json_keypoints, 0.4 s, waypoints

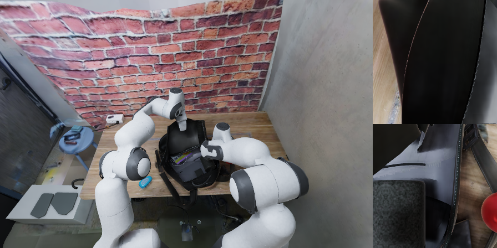R 491 -197 186, 0 1 -100, 28 -96 -1, 77. L 680 37 286, 0 0 -100, -96 -28 0, 51. Camera -71 -5 1165, 65 0 -76, -4 -100 -3
{"right": {"points": [490.9, -197.3, 306.1, 477.0, -150.3, 186.4, 504.0, -243.1, 185.9]}, "left": {"points": [680.2, 37.8, 406.0, 646.3, 27.3, 286.1, 714.3, 47.1, 286.0]}}

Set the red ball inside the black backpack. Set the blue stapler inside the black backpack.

{"right": {"points": [494.8, -229.3, 307.8, 480.5, -181.9, 188.0, 508.0, -276.0, 187.6]}, "left": {"points": [668.3, 54.0, 459.9, 633.0, 43.2, 339.9, 703.6, 64.9, 340.0]}}
